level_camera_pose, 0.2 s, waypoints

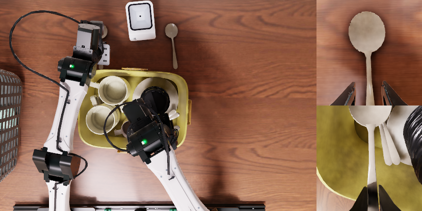R 39 853 -132, 26 97 -4, -25 11 96, 12. L -187 971 128, 3 94 35, 100 0 -8, 26. Camera 1018, 1 100 -7, 100 -1 0
R510713217526597496475511596012 L453743282503594535600500492026

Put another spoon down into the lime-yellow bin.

R510722216525597495475511596000 L453743282503594534600500492027
